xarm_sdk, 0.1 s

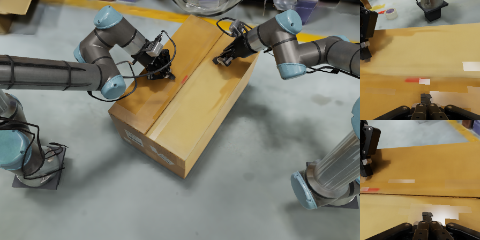R 399 -98 270, 9 61 -78, 91 -38 -19, 0. L 316 66 273, -12 -61 -78, -91 38 -16, 0. Camera -255 -1 1157, 41 2 -91, 6 -100 0
right.set_servo_cartesian([398.6, -98.1, 270.1, -166.5, -36.3, 59.4])
right.set_gripper_position(0)
left.set_servo_cartesian([316.4, 65.9, 273.2, -168.7, -37.1, -119.8])
left.set_gripper_position(5)

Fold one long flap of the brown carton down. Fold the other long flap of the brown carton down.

right.set_servo_cartesian([398.2, -98.8, 272.5, -166.6, -36.4, 59.4])
right.set_gripper_position(388)
left.set_servo_cartesian([316.8, 66.4, 275.3, -168.7, -37.0, -119.9])
left.set_gripper_position(388)
